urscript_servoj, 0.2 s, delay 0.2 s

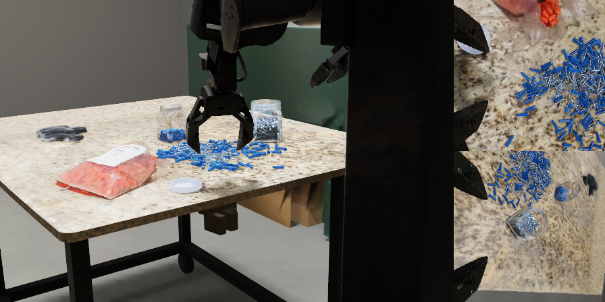R joints 49 -23 -9 -145 -14 49 11, 263 -245 152, 60 23 -76, 35 -94 0, 95. L joints 38 9 -18 -140 -16 81 -10, 154 149 52, 25 -10 -96, -35 -94 1, 85. Camera -880 826 382, 80 -54 -25, -56 -83 -2
servoj([0.8575, -0.4077, -0.1578, -2.5260, -0.2402, 0.8517, 0.1845]) # right
rq_move(0) # right
servoj([0.6719, 0.1515, -0.3208, -2.4447, -0.2826, 1.4120, -0.1741]) # left
rq_move(25) # left

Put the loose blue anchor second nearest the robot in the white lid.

servoj([0.4562, 0.0119, -0.2792, -2.2381, 0.6592, 1.5055, 0.8231]) # left
